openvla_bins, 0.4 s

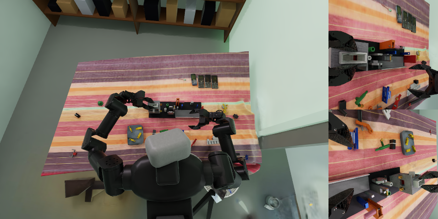R 181 77 1196, -71 12 70, 13 -95 29, 92. L -85 -33 1193, 72 21 66, -2 96 -28, 27. Camera 1286, -2 -30 -96

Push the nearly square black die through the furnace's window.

128 128 128 128 128 128 255 129 127 128 129 129 129 117
